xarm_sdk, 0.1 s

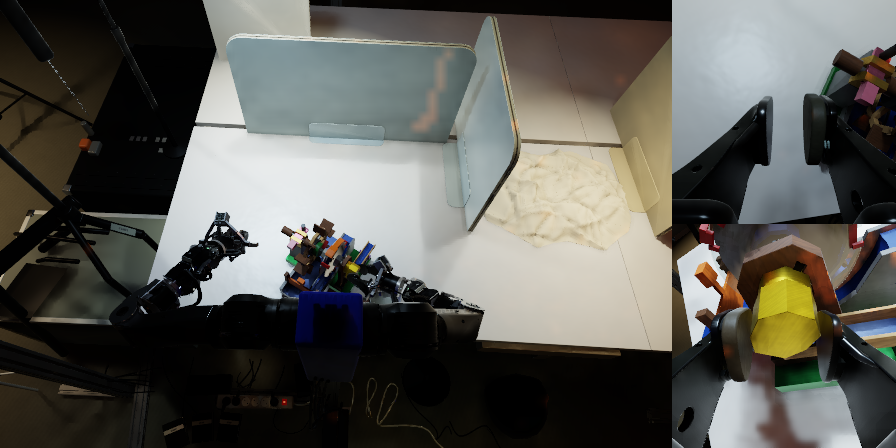R 271 -65 117, 40 88 -26, 81 -48 -36, 43. L 319 271 238, 67 -19 -72, -9 -98 17, 21. Camera -200 -13 1278, 48 1 -88, 4 -100 1
right.set_servo_cartesian([271.2, -64.9, 116.6, -126.4, -63.8, 8.8])
right.set_gripper_position(434)
left.set_servo_cartesian([319.3, 271.0, 238.4, 166.7, -42.6, 3.8])
left.set_gripper_position(215)

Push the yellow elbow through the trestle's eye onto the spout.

right.set_servo_cartesian([271.4, -61.5, 115.8, -126.1, -63.5, 8.8])
right.set_gripper_position(288)
left.set_servo_cartesian([319.2, 270.8, 238.4, 166.7, -42.6, 3.8])
left.set_gripper_position(218)
